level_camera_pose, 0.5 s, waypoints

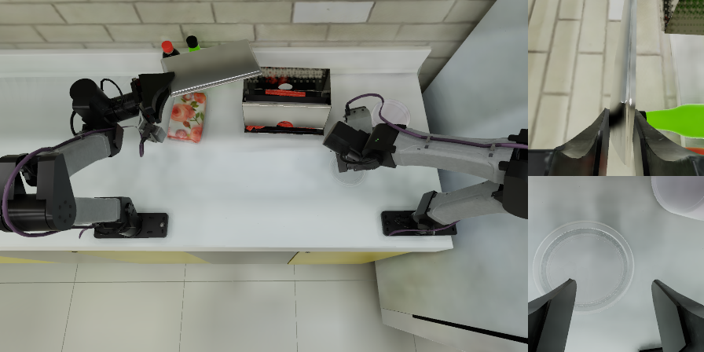R 261 816 335, 15 84 52, 97 -24 10, 70. L -234 649 478, 94 -1 34, 2 100 -2, 19. Camera 878, -1 94 33, 100 1 0
R565704334515584552597476510070 L441662369594499534502600498019

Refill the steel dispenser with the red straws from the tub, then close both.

R553702324489599510567500574050 L441662369594499534502600498000
